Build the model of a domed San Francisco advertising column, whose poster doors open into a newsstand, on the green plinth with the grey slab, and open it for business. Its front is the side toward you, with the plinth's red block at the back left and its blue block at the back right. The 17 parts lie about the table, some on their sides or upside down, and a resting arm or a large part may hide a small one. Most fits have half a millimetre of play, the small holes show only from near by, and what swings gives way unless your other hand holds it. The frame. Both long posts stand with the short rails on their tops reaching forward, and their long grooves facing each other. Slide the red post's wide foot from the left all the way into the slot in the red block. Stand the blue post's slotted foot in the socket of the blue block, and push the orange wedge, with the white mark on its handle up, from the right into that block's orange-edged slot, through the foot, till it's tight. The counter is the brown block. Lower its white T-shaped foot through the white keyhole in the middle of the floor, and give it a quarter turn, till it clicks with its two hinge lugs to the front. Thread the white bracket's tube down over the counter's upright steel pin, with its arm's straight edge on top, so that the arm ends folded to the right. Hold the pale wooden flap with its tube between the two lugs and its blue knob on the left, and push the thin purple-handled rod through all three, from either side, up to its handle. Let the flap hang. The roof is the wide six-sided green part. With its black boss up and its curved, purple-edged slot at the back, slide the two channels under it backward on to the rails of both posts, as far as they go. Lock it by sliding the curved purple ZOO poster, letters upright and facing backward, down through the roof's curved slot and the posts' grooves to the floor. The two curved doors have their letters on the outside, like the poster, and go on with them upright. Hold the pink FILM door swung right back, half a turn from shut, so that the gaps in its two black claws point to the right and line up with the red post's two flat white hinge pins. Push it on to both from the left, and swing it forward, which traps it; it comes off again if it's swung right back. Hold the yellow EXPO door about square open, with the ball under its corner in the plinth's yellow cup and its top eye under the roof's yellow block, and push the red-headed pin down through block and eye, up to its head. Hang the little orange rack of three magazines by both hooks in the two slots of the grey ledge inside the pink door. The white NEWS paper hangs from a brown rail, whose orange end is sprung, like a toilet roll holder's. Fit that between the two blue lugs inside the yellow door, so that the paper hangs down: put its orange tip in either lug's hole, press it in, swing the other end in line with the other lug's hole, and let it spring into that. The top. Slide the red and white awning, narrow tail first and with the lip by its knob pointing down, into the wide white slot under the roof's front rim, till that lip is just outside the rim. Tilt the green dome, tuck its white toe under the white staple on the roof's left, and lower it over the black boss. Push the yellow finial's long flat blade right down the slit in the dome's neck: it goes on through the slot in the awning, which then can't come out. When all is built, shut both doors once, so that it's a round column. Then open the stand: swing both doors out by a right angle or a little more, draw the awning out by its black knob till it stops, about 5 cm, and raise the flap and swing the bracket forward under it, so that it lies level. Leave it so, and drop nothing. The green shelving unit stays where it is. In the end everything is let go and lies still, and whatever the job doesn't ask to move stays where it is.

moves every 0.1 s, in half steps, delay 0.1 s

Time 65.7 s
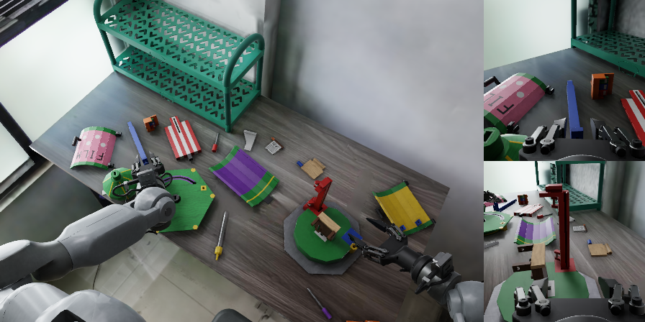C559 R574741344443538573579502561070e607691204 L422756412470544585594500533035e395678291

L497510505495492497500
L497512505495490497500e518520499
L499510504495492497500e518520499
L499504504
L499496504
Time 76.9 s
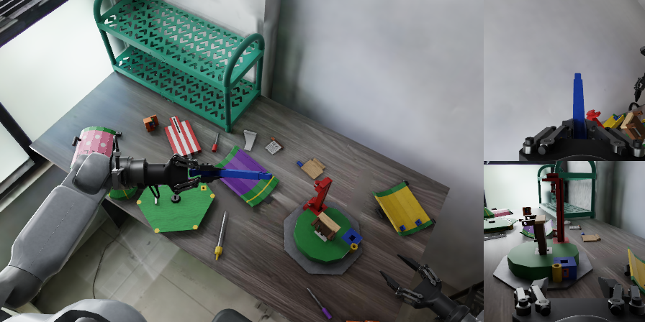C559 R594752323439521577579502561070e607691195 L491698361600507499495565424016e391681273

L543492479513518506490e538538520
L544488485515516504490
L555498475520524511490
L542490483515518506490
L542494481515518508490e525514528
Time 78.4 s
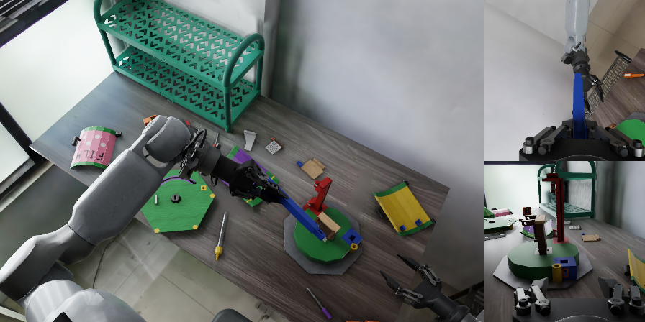C559 R594752323439521577579502561070e607691195 L525699344584543466448581473016e405685297

L545490479517512507490e512484539
L543490479517512507490e509478541
L548504474525518516490
L543492475517514507490
L543492479519514507490e523482541
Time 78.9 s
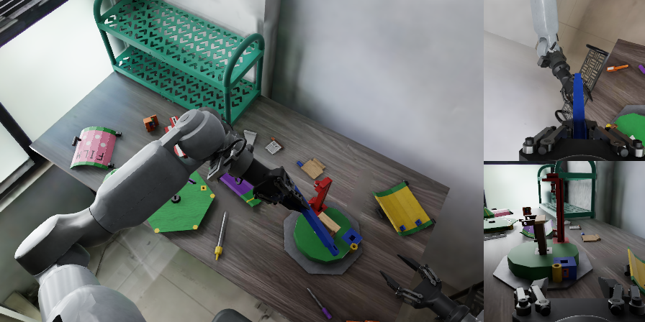C559 R594752323439521577579502561070e607691195 L536699338574557465437578495016e413684307

L553500477527516514490e536474557
L564498471531520515490
L563504476531520515490
L558508485531518513490e559478553
L554510493532516513490e549468553
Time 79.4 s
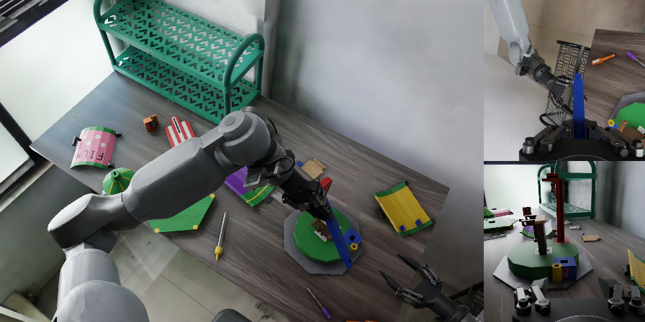C559 R594752323439521577579502561070e607691195 L551702332560575472429566525016e426681319

L543522503535514515490
L543524503534514513490
L540528508534512513490e546478533
L539530514534512513490e540468536
L532534521535510515490
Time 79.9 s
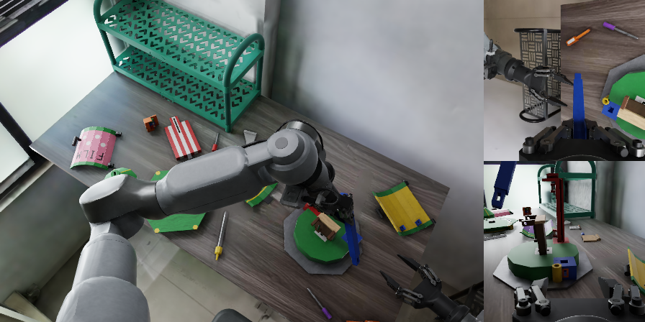C559 R594752323439521577579502561070e607691195 L560709335548587490426546548016e438677327

L534536521534510513490
L535534519534510513490e544480521
L533536519534510513490e543468528
L532534523536510512490
L532538521534510513490
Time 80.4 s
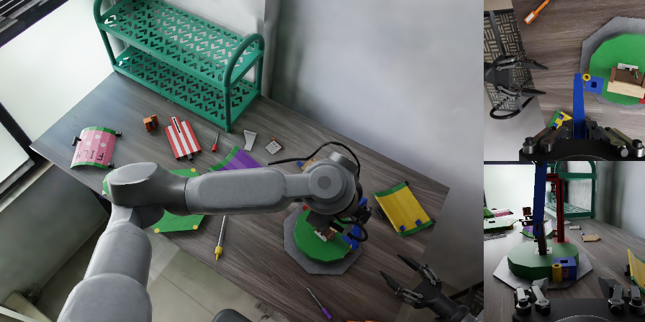C559 R594752323439521577579502561070e607691195 L569719341537591519427516567016e450672333

L520522509520506509490e529472520
L514520510515504508490e524460524
L514518524521504507490
L516526512519504507490
L513518506513504504490e523472515
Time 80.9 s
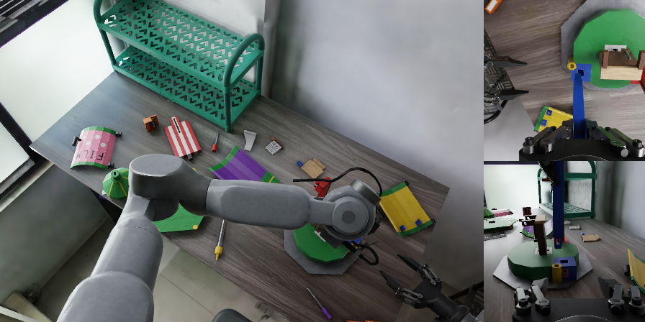C559 R594752323439521577579502561070e607691195 L574725344532589533430499571016e457668336

L505516503505502503490e511464518
L500512510
L499514506
L501514504
L500516502e504480510
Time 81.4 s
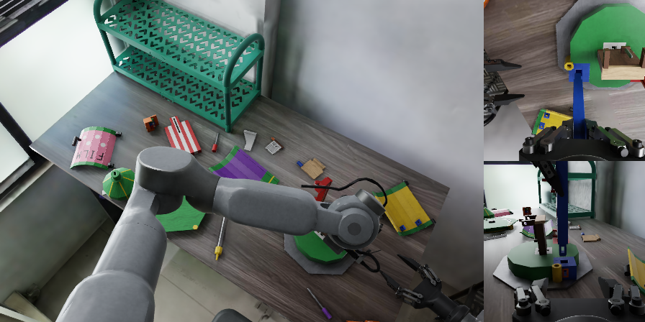C559 R594752323439521577579502561070e607691195 L575729345531588536431495572016e460665337

L500516500e504476512
L499506506
L499502506
L499498506
L499498506
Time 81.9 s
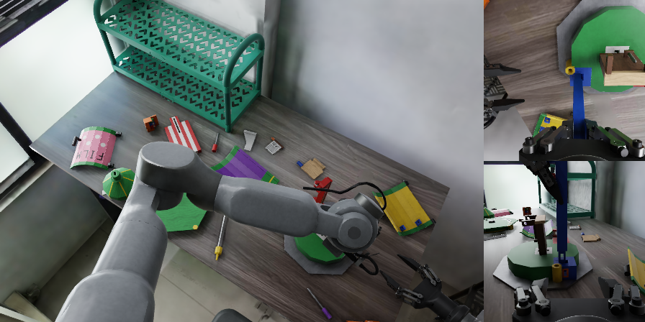C559 R594752323439521577579502561070e607691195 L575732345531588535431495572016e461663338

L501498506
L501496504
L501496504
L501496504
L501496504
L501496504
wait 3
L498498502504498497490
L497498505506498497490
L496502499
L495504497
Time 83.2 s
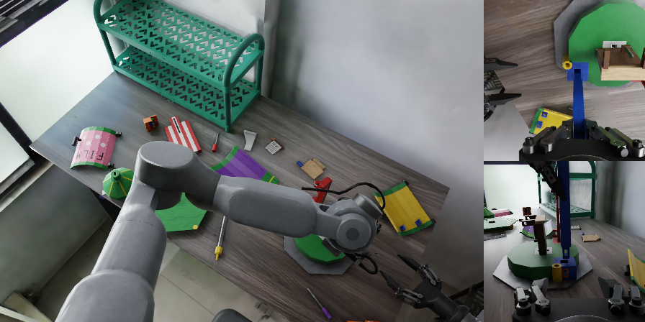C559 R594752323439521577579502561070e607691195 L575730346532587538430495571016e460663338

L498504498
L498504498
L500504498
L500504498
L500504498
L500504498
L500504498
hold
hold
hold
hold
L500500498
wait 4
L500506498498500500490
L500512500
L500514500
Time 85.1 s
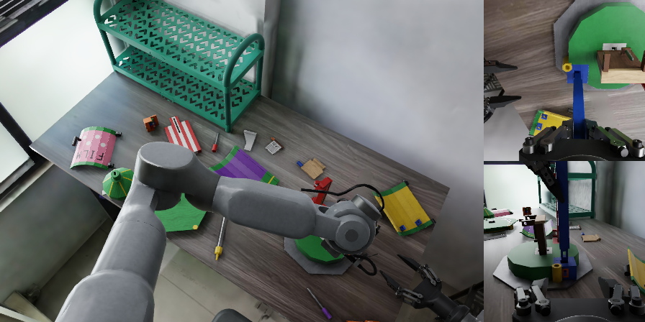C559 R594752323439521577579502561070e607691195 L575732346532587538430495571016e460663338

L500514500
L500514500e503494504
L498512500e501490504
L498512500
L498514500
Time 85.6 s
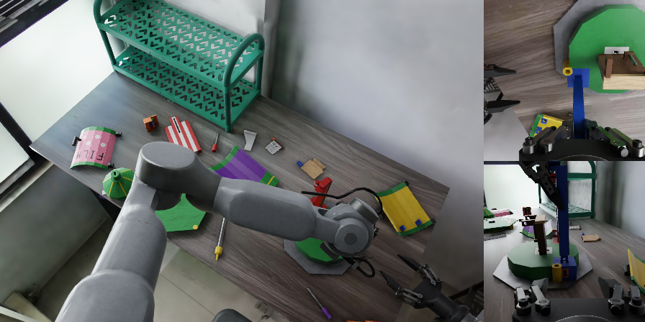C559 R594752323439521577579502561070e607691195 L575735345532587538430495571016e460663338

L498514500
L498514500
L498516500
L498514500
L498508500
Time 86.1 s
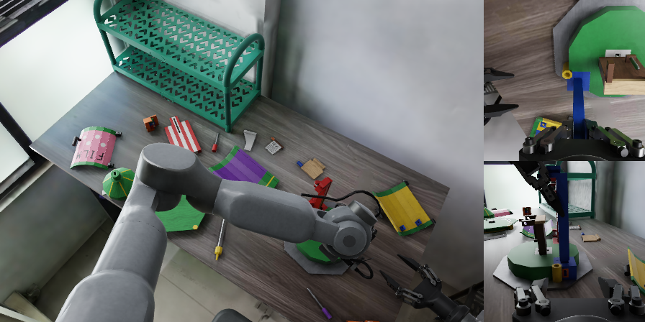C559 R594752323439521577579502561070e607691195 L575738345532587538430495571016e460664338

L498504500
L498504500
L498504500
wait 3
L500506500
L500512498
L500510498
L500500500
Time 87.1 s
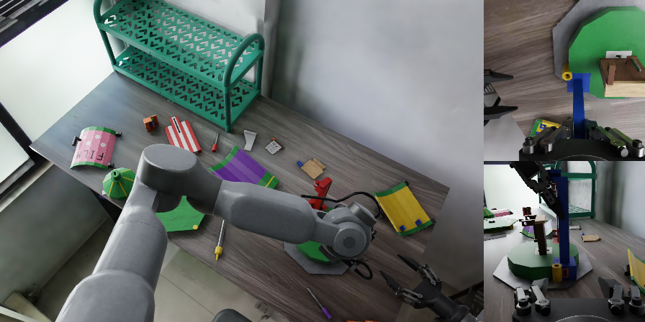C559 R594752323439521577579502561070e607691195 L575739346532587538430495571016e461664338

hold
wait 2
L500500500500500500514
L500500500500500500511
L500500500500500500509
hold
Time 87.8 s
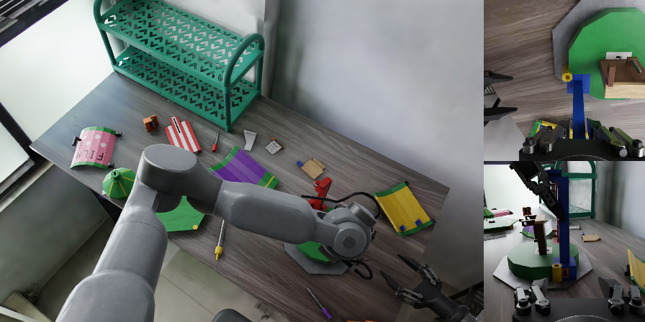C559 R594752323439521577579502561070e607691195 L575739345532587538430495571025e461664338

hold
hold
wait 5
R498504472497484494463 L493482493
R495510446496468490463 L485464484
R505510441494464489474 L480446479
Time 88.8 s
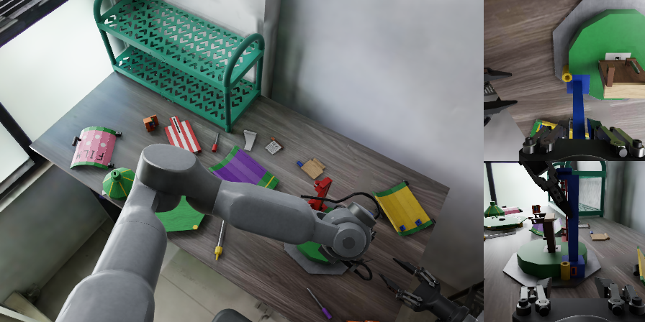C559 R592753319433523571573502568051e608690196 L574737344531587538430495571025e460664338

R507512444494466487492 L478436475
R504508449494466487500 L488458486
R504508449494466489500 L499482494
R503508453494464489500
R499508456494464489500e541448552
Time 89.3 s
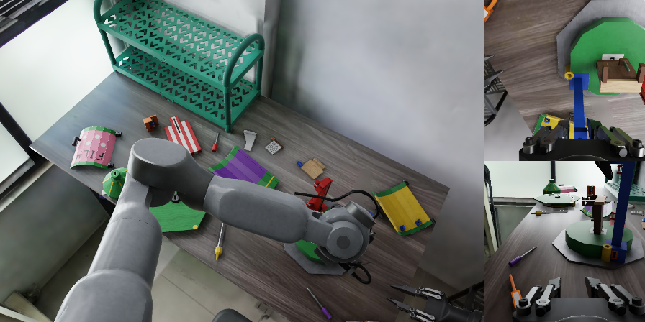C559 R593756302416534542544500590034e614683206 L570728341532587538430495571025e457661339

R499506458496468488500e555422552
R508514448494470487500 Le501482508
R513514453492476489500 Le501480508
R508510464492480491500
R507508470494484491500
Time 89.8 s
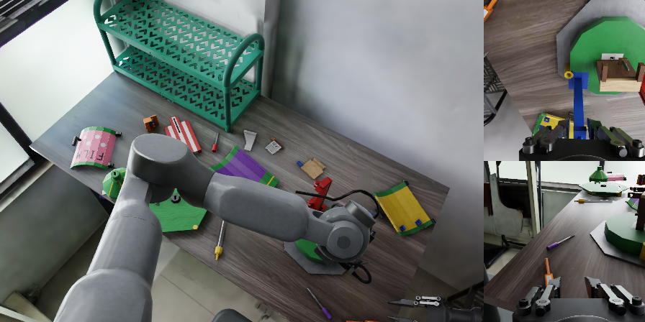C559 R592757294411540522524500597034e622671216 L570728341532587538430495571025e457659340

R502506477497488494500
R499504480499490496500
R501506480497490496500
R499502484498490498500 Le503486506
R501504484497490496500 Le503484506
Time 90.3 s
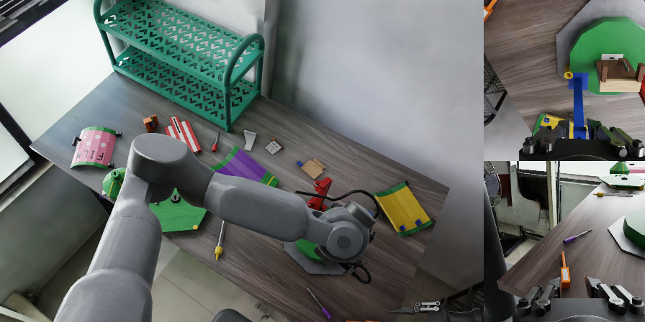C559 R592758289411543513515501599034e624665221 L570728341532587538430495571025e458658340

R502504486497492494500e503488508
R501502492
hold
hold
hold
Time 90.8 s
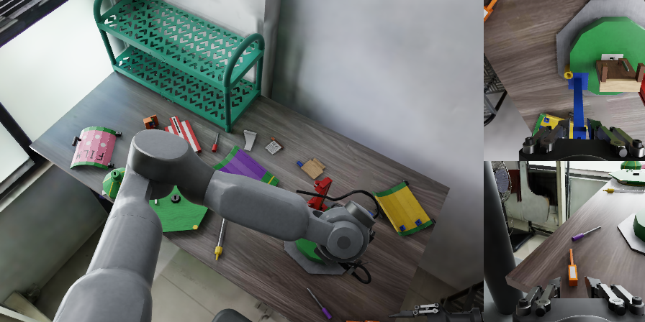C559 R592758287411545508510502599034e625662224 L570728341532587538430495571025e458657341

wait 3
R482512503
R468520505502500500500
R461524498
R465520498
R477514498500496500500
R480510499
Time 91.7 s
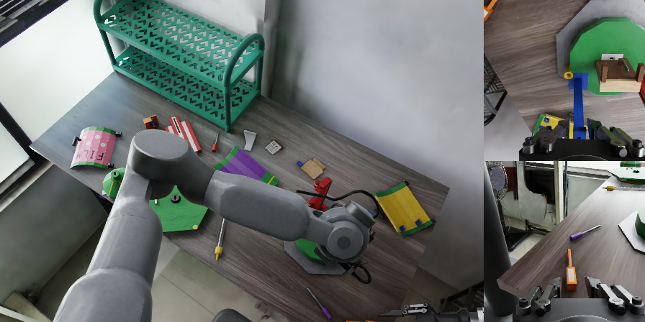C559 R586763288412546509511501599034e624663223 L570728341532587538430495571025e458657341

R482510499
R481510497e496512490
R483510497e496514488
R482508503
R484508501
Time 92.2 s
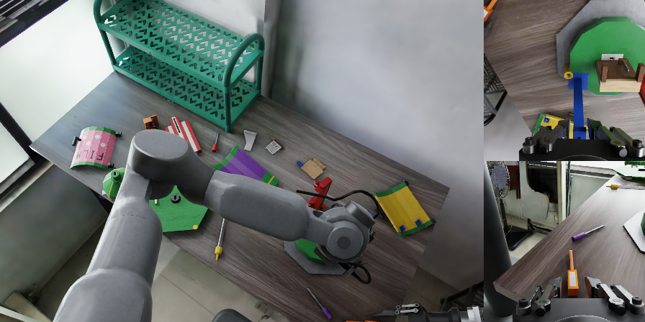C559 R583765288412546508510501600034e623665223 L570728341532587538430495571025e458657341

R486506500
R492504499
R496502499
R496502499
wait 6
R500500500500500500466
